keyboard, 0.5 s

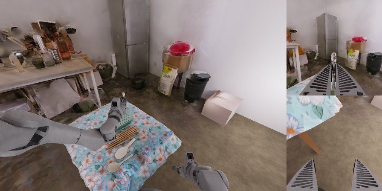R 263 845 397, 1 86 51, 100 0 -3, 119. L -149 486 714, 7 8 99, 100 0 -7, 10. Base. Camera 721, 0 54 84, 100 0 0

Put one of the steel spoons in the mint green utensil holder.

L> d1 f25 s1 x10
